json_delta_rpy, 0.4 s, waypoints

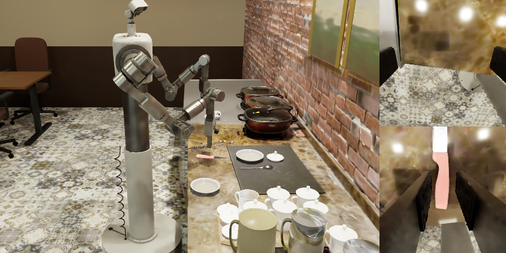R 413 -62 83, 0 1 -100, -30 -95 -2, 23. L 472 415 187, -3 0 -100, 0 -100 0, 94. Base. Head -25 49. Camera -20 -2005 922, 15 93 -34, 99 -16 0

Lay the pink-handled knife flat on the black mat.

{"right": {"position": {"x": -3.2, "y": 5.9, "z": 1.7}, "rotation": {"roll": -0.3, "pitch": 0.3, "yaw": 0.5}, "grip": 0.26}, "head": {"pan": 0.1, "tilt": 0.0}}
